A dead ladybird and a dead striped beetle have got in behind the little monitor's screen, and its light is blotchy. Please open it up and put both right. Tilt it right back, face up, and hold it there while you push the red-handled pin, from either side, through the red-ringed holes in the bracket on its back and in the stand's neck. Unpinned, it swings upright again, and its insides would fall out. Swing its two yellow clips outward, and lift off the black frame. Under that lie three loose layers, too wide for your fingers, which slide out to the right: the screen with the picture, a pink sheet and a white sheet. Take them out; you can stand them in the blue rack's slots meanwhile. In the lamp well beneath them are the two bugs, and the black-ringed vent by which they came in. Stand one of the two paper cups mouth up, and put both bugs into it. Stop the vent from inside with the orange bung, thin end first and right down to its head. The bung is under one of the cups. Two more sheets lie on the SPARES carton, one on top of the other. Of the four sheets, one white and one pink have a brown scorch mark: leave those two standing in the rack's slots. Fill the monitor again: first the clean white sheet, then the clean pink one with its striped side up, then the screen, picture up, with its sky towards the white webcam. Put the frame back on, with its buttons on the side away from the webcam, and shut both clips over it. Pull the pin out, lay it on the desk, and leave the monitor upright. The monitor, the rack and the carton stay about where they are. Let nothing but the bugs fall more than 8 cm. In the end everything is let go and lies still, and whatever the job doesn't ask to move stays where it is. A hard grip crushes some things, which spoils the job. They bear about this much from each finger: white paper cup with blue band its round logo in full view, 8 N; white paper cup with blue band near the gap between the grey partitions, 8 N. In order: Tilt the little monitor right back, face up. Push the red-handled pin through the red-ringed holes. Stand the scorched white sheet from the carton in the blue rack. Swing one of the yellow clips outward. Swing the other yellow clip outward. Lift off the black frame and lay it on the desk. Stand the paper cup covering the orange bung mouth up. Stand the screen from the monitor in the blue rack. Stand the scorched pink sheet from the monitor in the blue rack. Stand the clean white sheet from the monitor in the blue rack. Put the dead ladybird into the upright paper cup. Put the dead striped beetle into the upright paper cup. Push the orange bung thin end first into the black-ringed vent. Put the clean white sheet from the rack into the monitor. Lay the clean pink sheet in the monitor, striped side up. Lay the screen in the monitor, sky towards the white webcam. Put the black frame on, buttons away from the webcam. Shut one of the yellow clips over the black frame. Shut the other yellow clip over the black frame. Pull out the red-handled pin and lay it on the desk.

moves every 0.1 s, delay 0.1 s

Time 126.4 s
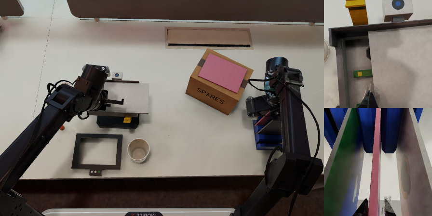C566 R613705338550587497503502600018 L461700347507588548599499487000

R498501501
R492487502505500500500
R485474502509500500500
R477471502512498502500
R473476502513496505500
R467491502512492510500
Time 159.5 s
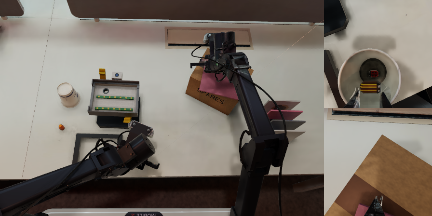C566 R554705388496583555600501507000 L492717309519589542592500460023

R501499502 L501505503
R500500502 L500502503
R500499502 L500500502
R500499502 L500501502
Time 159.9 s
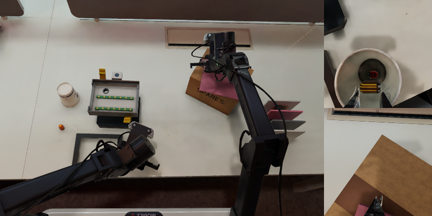C566 R554705388496583555600501507000 L492719309519589542592500460023

R501500502 L500501502
R501500502 L499501502
R500499502 L500500502
R500499502 L500500503
R500500502 L500500503
R501500502 L500500503
R501500502 L500500502
R500499502 L500500502
R500499502 L500500502
R499486497502500501506 L500500502501500500514
R497472491503499502506 L500500502501500500514
R496470491504499502505 L500500502501500500509
R492471485509497503508
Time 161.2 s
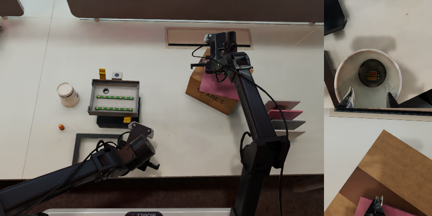C566 R553700384494583555600502508001 L492719309519588543592499460035

R488478476513496505508
R487479475514496505505
R486475479517496506506
R486476477517496507505
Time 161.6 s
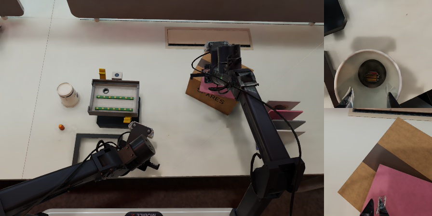C566 R550696373487578561599506513008 L492719309519588543592499460036

R487478479516497506500
R487477479516497506507 L496488500
R486477476516497507507 L493477499500499500500
R487478477515497507500 L491471499
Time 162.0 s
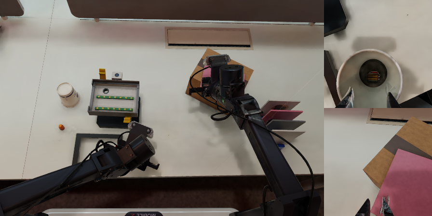C566 R545691360478565572597511520017 L491715309519588543592499460036

R487477477516496507506 L479484502500496500500
R487478475516496507506 L466498504500494501500
R487478476515497506500 L462504504501493501500
R487478477515497507506 L464505504502494501500
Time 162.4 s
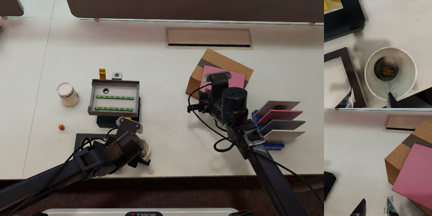C566 R541687349470554579595515527022 L483711310517588545594499466036

R487479475515497507506 L465504505502494500500
R488478475515497507500 L465504506502494500500
R488477474516497507507 L465504507503494499500
R489478474516498507506 L465505507503495499500
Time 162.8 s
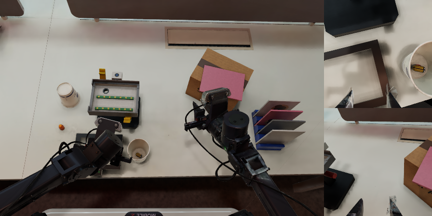C566 R535682336460537584592518536030 L466714312512586549597500476036

R489478474515498507500 L467504507502495499500
R495482487510500505500 L469505509501496499500
R500487498506501503500 L469507510501496499500
R502492503504502502500 L471508510501497499500
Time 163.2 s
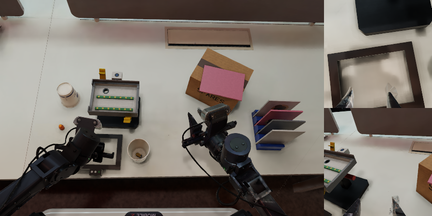C566 R532679328455527585589518541033 L454715314508585552599501484036

R502492503503501501500 L472508513501498499500
R502491503503502502500 L472508516502498499500
R501491503503501502500 L474508516502498499500
R501490503503501501500 L475509517502498498500
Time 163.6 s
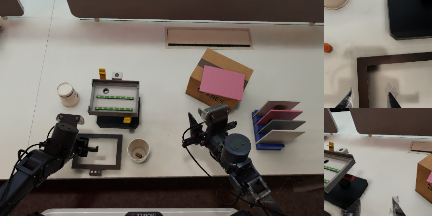C566 R533679328456527585590518541033 L440719319504584554600501491036

R500490503504501501500 L475509518502498498500
R500491502504501502500 L477509517502499499500
R501490503504501502500 L487505512
R501491503503501501500 L490504510501501498500
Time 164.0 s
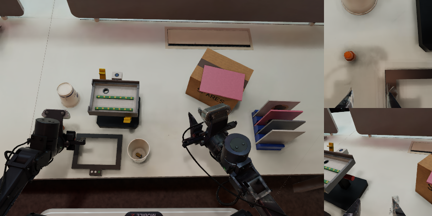C566 R533679328456527586590518540033 L429723325501583556600501496036

R501491502503501501500 L490505510501500498500
R501491502503501502500 L490505510
R501490502503501502500 L493504508501500499500
R500490502504501501500 L495502507
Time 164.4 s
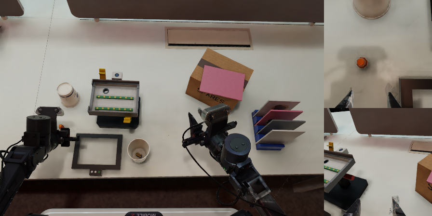C566 R533679328456527586590518540033 L424724328500582557600501499036

R500490503504501501500 L496502506
R501490503503501502500 L497502505
R501490503503501502500 L498502505501501498500
R500490502504501502500 L497502506
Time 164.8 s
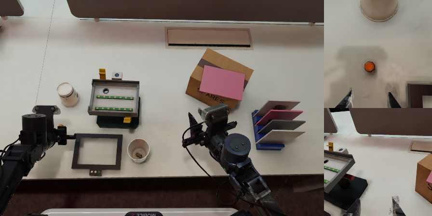C566 R533679328456527586590518540033 L421725329499582558600501500036

R500491502504501501500 L498502505500500498500
R501490503504501501500 L500501503
R501491503503501502500 L502499503
R501491503503501502500 L503498503
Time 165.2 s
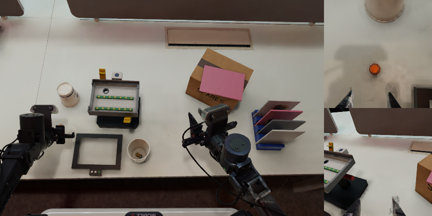C566 R533679328456527586590518540033 L419726330499582557600501501036

R501491503503501502500 L504498503
R500491502503501501500 L503498502
R500491502503501501500 L504498502
R501491503503501501500 L504498502
R501490503504501502500 L504498502
R501490503504501502500 L504498503
R500490502504501502500 L504498502
R500491502503501502500 L503498502
R501491503503501501500 L502498502
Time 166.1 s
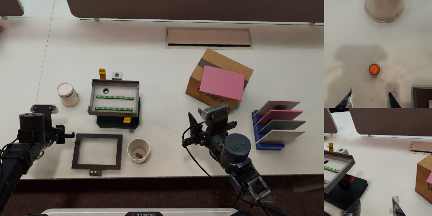C566 R533679328456527586590518540033 L420726330499582557600500501036

R501491503503501501500 L502498502
R501491502503501501500 L502498502
R501491502503501502500 L502498502
R501490502504501502500 L502498502
R500490502504501502500 L501499501
R500490503504501501500
R501491503503501501500
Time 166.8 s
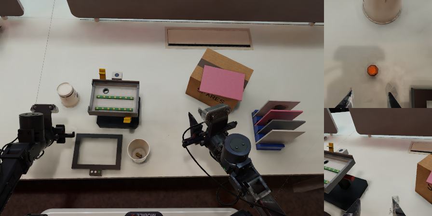C566 R533679328456527586590518540033 L420726330500582557600500500036

R501491503503501501500
R501491503503501502500
R500491502503501502500
R494489500500500509500 L501510506
R489488499496499516500 L501521510501501500500
R485487498494499520500 L501525511
R484487497493499521500 L501522510
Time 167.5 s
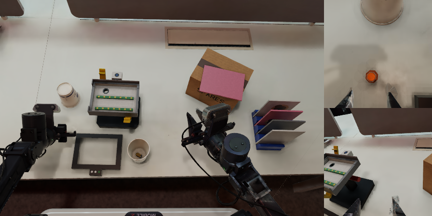C566 R530678327452527583586533539033 L420732333501582557600499499036

R484488497493499521500 L500511507
R484487497493499522500 L500504502
R484486498493499522500
R484485498493499522500
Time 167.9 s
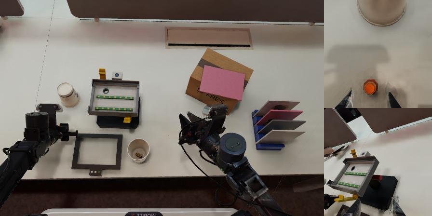C566 R525678326445526579576555535033 L420735335501581559600499499036

R484485498494499522500 L500502499499500500494
R484484498494499523500 L500502499499500500494
R484485498494499523500 L500501499499500500488
R484487497493499522500 L500501499499500500488
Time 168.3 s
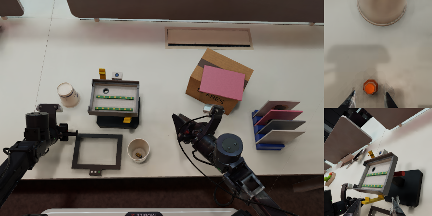C566 R518676324437521575557578526033 L420735335501581558600499499026

R485487497493499522500 L500501499499500500488
R485486497493499522500 L500500499500500500489
R485486497493499522500 L500500499500500500491
R485486497493499522500 L500500499500500500493
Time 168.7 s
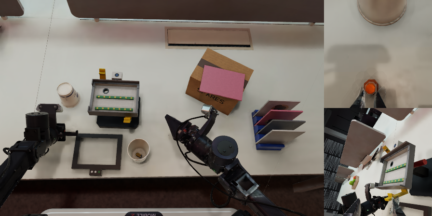C566 R513674322431515571536592515033 L420735335501581558600499499012

R485486497493499522500 L500500499500500500495
R485486497493499523500 L500500499500500500495
R486485498493500523500 L500500499500500500504
R487485498493500523500
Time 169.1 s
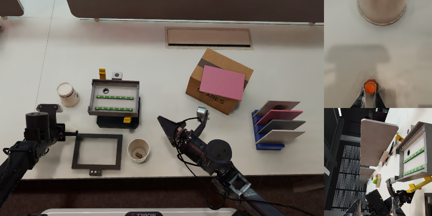C566 R507673320427507568512599503033 L420735335501581558600499499012

R493486500497501515500 L502485498499500499500
R499488501500501508500 L505471498499500497500
R502489502502502504500 L506467498500500496500
R501490502503501503500 L514473492499500491500
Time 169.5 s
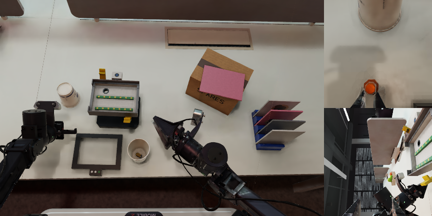C566 R505673320426503568501600497033 L421728335502581559600498498012

R501490502503501503500 L521476486498500486500
R501489501503501503500 L520481488498500486500
R501490501503501503500 L522480489498500485500
R501490502503501503500 L525478488498499483500
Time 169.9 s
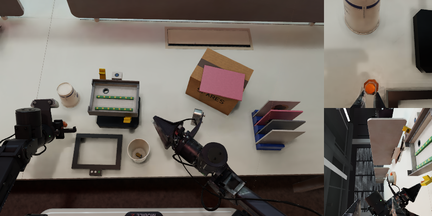C566 R505673320426503568501600497033 L428718331516579559598481498012

R501490502503501503500 L521480490499500486500
R501490501503501503500 L522480490499500485500
R501490501503501502500 L524477488498500483500
R501490501503501502500 L521480490499500485500
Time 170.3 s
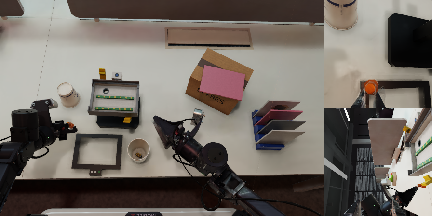C566 R505672320426503568501600497033 L437710328531575559593462499012

R501491502503501502500 L522479490499500485500
R501490502503501502500 L525477488498500483500
R501490501503501502500 L521480491498500486500
R501490501503501502500 L523479492499500485500
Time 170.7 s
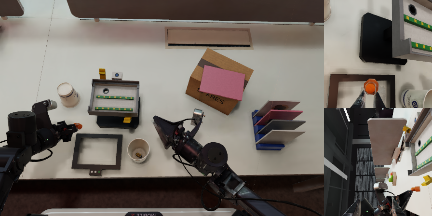C566 R505672320426503568501600497033 L443703325543569559585448499012

R502490502503501502500 L526478491498500483500
R502490502503501502500 L521481494499500486500
R501490501503501503500 L523481496499500485500
R500490501503501503500 L528478497500500482500
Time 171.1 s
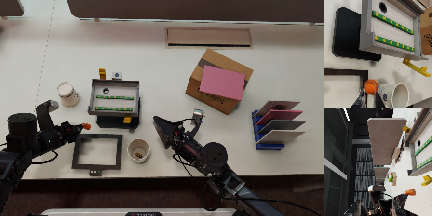C566 R505673320426503568501600497033 L452696322554560559574432501012

R501490501503501503500 L523482497500501485500
R502490502503501502500 L524483499499500485500
R501490501503501502500 L530481500499499482500
R501491501503501502500 L524483500500500485500
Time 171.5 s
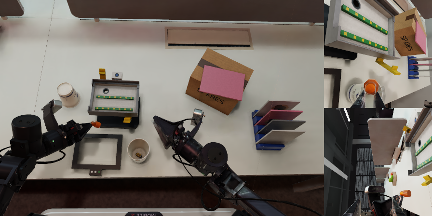C566 R505672320426503568501600497033 L461691322564549559561421500012

R501490501503501502500 L524482502500500485500
R501490501503501502500 L530481503500500482500
R501490502503501502500 L524485503500499486500
R502490502503501502500 L523483505500498485500
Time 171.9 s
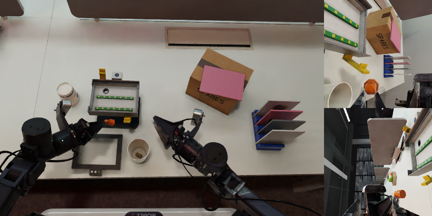C566 R505673320426503568501600497033 L471685321573536558544410500012

R501490501503501502500 L528481506500498483500
R501490501503501502500 L522484504500499486500
R501490501503501502500 L520483505500499486500
R501490501503501502500 L521484505500499486500
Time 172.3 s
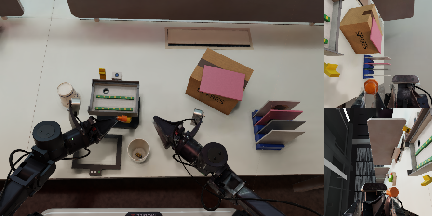C566 R505673320426503568501600496033 L481680323578521559526403500012

R501490502503501502500 L522485504500499486500
R502490502503501503500 L513487503501498491500
R501490501503501503500 L510489503501498492500
R500489501503501503500 L510490503501499492500
